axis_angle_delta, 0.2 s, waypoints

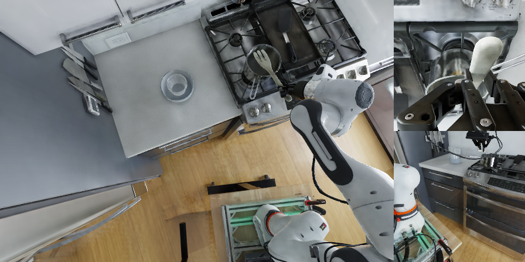R 614 -44 222, 49 16 -86, -27 96 3, 23. Camera 314 361 1017, 18 -1 -98, -11 -99 -1

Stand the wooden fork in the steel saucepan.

position: 3.7 -0.6 -0.5; rotation: -0.36 0.92 -0.14 14.0; gripper: 0.0
